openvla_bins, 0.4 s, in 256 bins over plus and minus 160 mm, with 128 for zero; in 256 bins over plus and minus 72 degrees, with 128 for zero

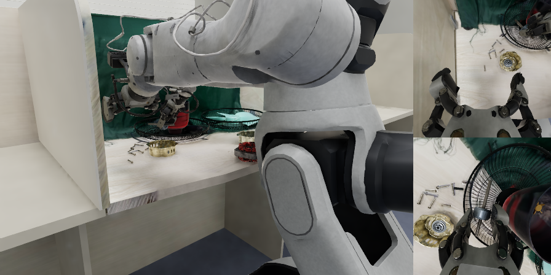R -160 -50 1024, -51 72 47, 28 -37 88, 41. L -204 -66 746, -44 36 82, 85 -13 52, 119. Camera 298, 1 -96 -27

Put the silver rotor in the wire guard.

127 137 132 128 128 128 110 128 128 128 128 128 128 255
